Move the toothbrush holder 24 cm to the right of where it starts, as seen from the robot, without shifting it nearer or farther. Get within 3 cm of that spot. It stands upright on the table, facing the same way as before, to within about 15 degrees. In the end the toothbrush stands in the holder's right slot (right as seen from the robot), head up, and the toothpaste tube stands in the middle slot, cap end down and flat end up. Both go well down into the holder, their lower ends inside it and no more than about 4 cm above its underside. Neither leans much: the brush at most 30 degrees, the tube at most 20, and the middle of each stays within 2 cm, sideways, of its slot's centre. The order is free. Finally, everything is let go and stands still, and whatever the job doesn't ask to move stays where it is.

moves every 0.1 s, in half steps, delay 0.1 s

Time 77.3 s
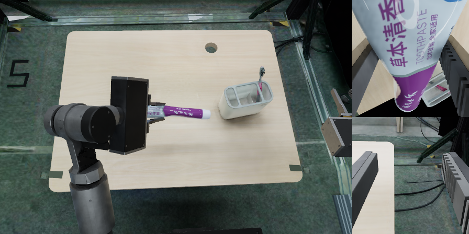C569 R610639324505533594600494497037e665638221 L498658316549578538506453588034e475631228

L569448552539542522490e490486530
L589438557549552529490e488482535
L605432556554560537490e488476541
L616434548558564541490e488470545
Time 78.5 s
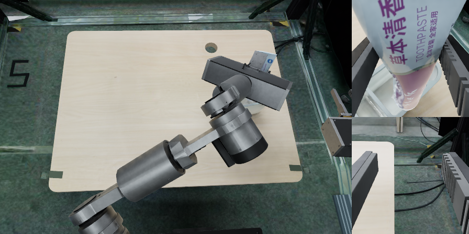C569 R610639324505533594600494497037e665638221 L558635334550565558583485446034e469615250

L516504501515516515490e496490508
L506502500506504504490e498496504
hold
hold
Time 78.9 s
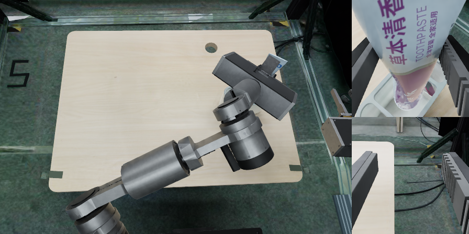C569 R610639324505533594600494497037e665638221 L562636334549564559578499437034e469612252

hold
hold
L502504506
L503510510
L505516512
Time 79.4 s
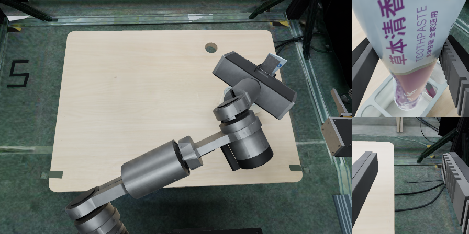C569 R610639324505533594600494497037e665638221 L562636335549564559578499437034e469612252

L507518512e521504487
L507518510e521508485
L510518509
L504520504
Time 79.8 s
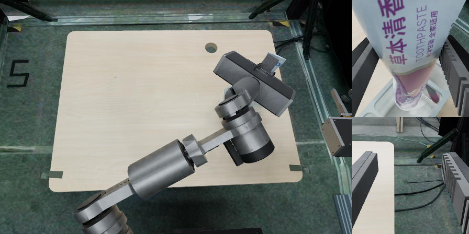C569 R610639324505533594600494497037e665638221 L563640338549564560578499437034e471613251

L500522500
L500524500
L500524500
L500524500
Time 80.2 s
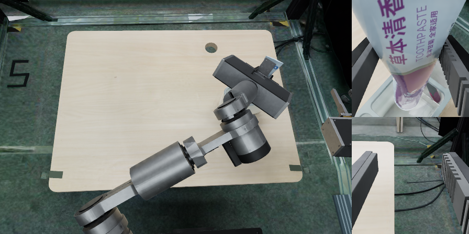C569 R610639324505533594600494497037e665638221 L564644338549563560578499437034e472614249

L500524500
L500524500e509512486
L500524500e509514484
L500526498
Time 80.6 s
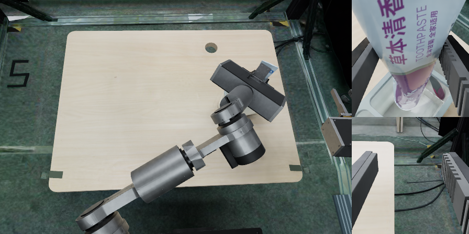C569 R610639324505533594600494497037e665638221 L563650338549564560578499437034e472616248

L502526498
L502524500
L500522500
L500524500
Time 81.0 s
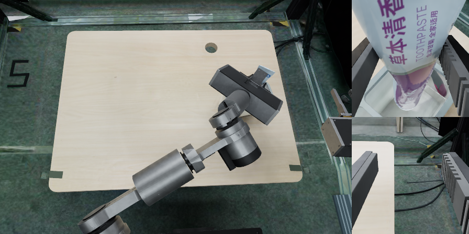C569 R610639324505533594600494497037e665638221 L563655338549564560578499437034e472618246

L500524500
L500524498
L500524500
L500524500
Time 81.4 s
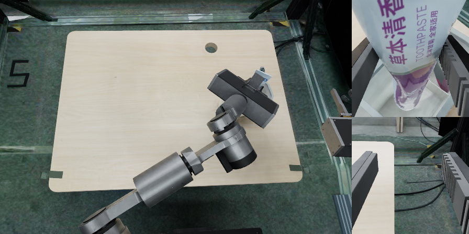C569 R610639324505533594600494497037e665638221 L563660338549564560578499437034e472619245

L500524500
L500520500
L500516500
L502512500
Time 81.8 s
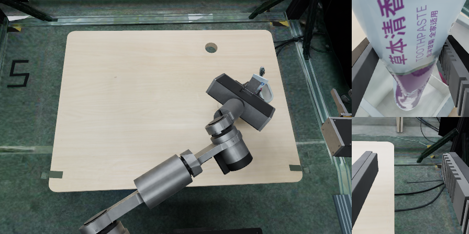C569 R610639324505533594600494497037e665638221 L563665338549564559578499437034e472620244

L502510498
L500504498498500500517
L500500500498500500517
L500500500500500500513
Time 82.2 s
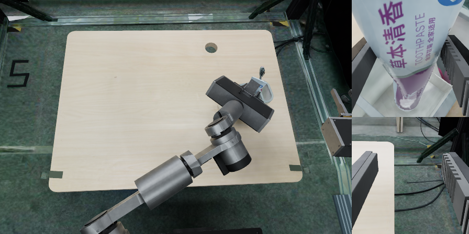C569 R610639324505533594600494497037e665638221 L564667338549564559578498437043e473621244

hold
hold
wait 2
L494494496
L491486489
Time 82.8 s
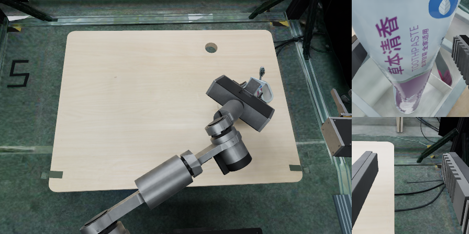C569 R610639324505533594600494497037e665638221 L564666338549564559578498437050e472621244

L483472479500500500505
L474464471500500500505e483532477
L468452462500500500512e483534473
L464446456498500500510
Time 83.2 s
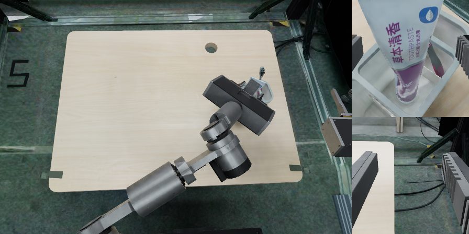C569 R610639324505533594600494497037e665638221 L560658333550563559578498437057e469625241

L462440456500500500509
L462436456500500500506
L474454469
L483470479e511510485
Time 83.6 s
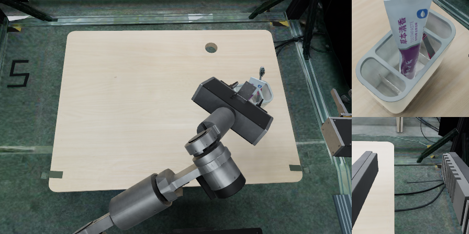C569 R610639324505533594600494497037e665638221 L552645324550563559578498437069e465629239

L491486489e513508485
hold
hold
hold
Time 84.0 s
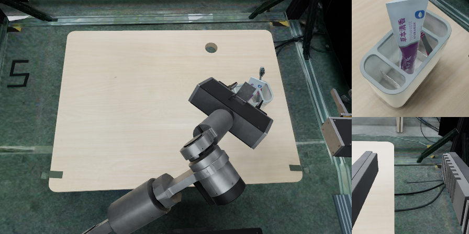C569 R610639324505533594600494497037e665638221 L551642322550563559577498437069e466630237

hold
hold
hold
hold
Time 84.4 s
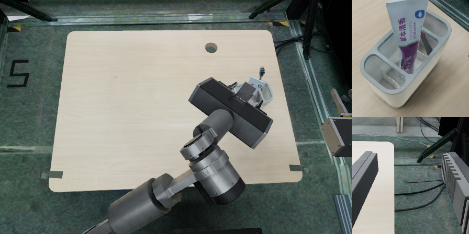C569 R610639324505533594600494497037e665638221 L551642322550563559577498437069e466630237

hold
hold
hold
hold
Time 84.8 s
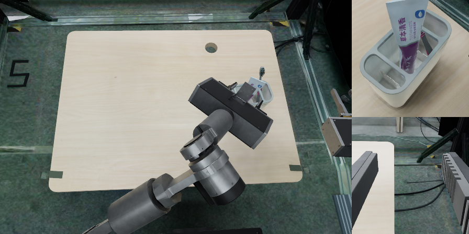C569 R610639324505533594600494497037e665638221 L550642322550563559577498437069e466630237

hold
hold
hold
hold
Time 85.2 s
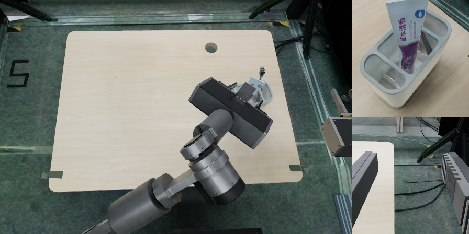C569 R610639324505533594600494497037e665638221 L550642322550563559577498437069e466630237

done
